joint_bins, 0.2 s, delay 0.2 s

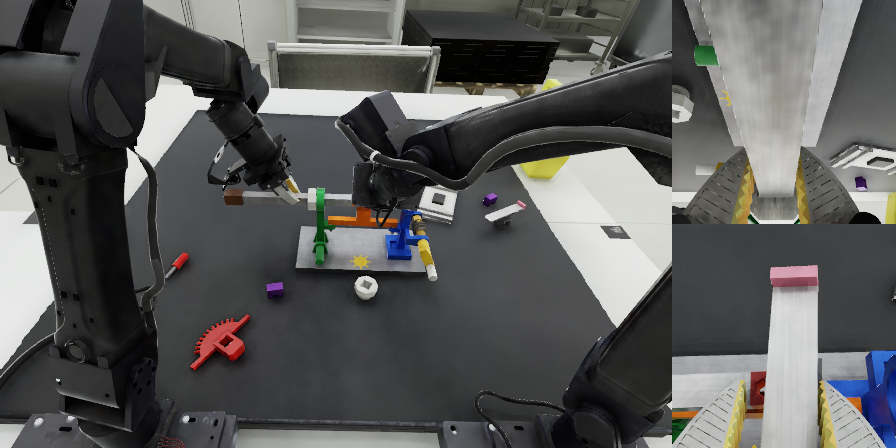R joints 45 93 58 -17 28 35, 352 -36 159, 73 4 -68, 1 -100 -5, 28. L joints -8 111 85 -58 31 -104, 363 112 138, 1 -53 -85, 100 3 0, 16. Camera -155 38 522, 76 -1 -65, 2 -100 4

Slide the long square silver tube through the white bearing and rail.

128 128 128 128 128 128 78 128 128 128 128 128 128 0
